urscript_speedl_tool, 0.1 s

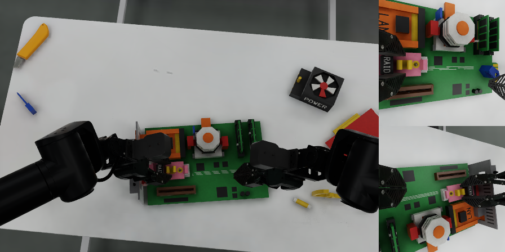R 122 1072 221, -57 82 5, 10 1 99, 0. L -61 1113 247, 50 86 3, 7 0 -100, 28. Camera 1158, 0 95 31, 100 0 0

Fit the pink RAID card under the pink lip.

speedl(in_tool([0.000, 0.000, 0.000, 0.00, 0.00, 0.00]), a=5) # right
rq_move(255) # right
speedl(in_tool([-0.002, 0.002, 0.005, -0.04, -0.10, -0.02]), a=5) # left
rq_move(216) # left
